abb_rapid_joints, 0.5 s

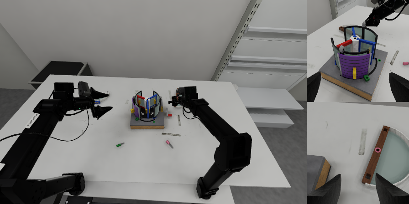R joints 13 102 80 -20 -2 3, 484 -202 126, 74 18 -65, 19 -98 -4, 46. L joints 3 73 73 -39 55 37, 329 183 263, 47 -80 -38, -86 -51 0, 87. Camera -59 -33 739, 64 -1 -77, 2 -100 3
T_ROB_R: MoveAbsJ [12.9,101.9,79.8,-20.5,-1.7,2.6], vmax, fine, tool0;
T_ROB_R: g_MoveTo 45.9;
T_ROB_L: MoveAbsJ [3.0,72.9,73.2,-39.3,54.8,36.8], vmax, fine, tool0;
T_ROB_L: g_MoveTo 87.0;

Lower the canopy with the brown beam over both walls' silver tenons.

T_ROB_R: MoveAbsJ [16.4,113.5,83.3,-12.7,16.6,15.2], vmax, fine, tool0;
T_ROB_R: g_MoveTo 45.6;
T_ROB_L: MoveAbsJ [3.1,72.7,73.1,-39.4,54.7,37.1], vmax, fine, tool0;
T_ROB_L: g_MoveTo 87.4;
